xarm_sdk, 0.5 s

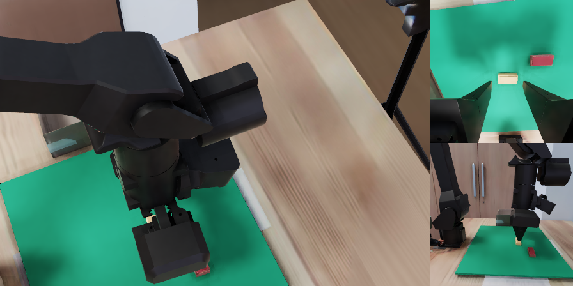R 210 1 43, -3 1 -100, -8 -100 -1, 46. Camera 153 -295 692, 20 47 -86, 92 -40 0
arm.set_servo_cartesian([210.1, 0.6, 42.8, -179.7, 1.5, -4.4])
arm.set_gripper_position(452)

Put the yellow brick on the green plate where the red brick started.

arm.set_servo_cartesian([208.8, 0.5, 31.2, -179.5, 1.3, -4.0])
arm.set_gripper_position(470)
